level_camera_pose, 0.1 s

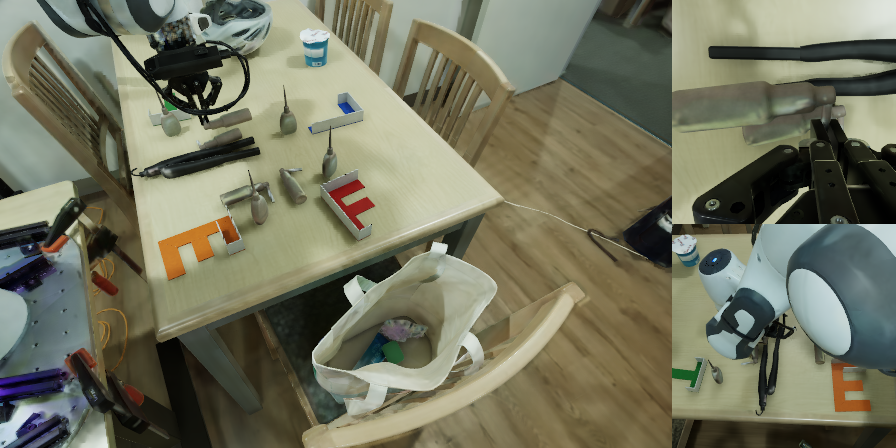R -304 486 702, 5 100 -4, -93 3 -37, 7. Camera 584, 0 78 63, 100 0 0
R424622426505600496407503463007

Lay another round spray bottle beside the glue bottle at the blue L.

R445625428502600494406500467000
